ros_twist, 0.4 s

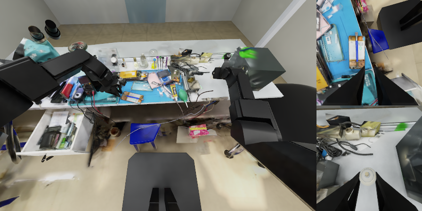R 745 -361 96, 75 -2 -66, -3 -100 0, 34. L 559 249 111, -7 -30 -95, -97 24 0, 22. Base. Camera 220 25 574, 50 0 -87, 0 -100 0

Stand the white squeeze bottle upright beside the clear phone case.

right_twist: {linear: {x: -0.024, y: -0.015, z: 0.053}, angular: {x: -0.01, y: -0.06, z: -0.03}}
right_gripper: {position: 0.000}
left_twist: {linear: {x: 0.000, y: 0.000, z: 0.000}, angular: {x: 0.00, y: 0.00, z: 0.00}}
left_gripper: {position: 0.024}
cmd_vel: {linear: {x: 0.000, y: 0.000}, angular: {z: 0.000}}
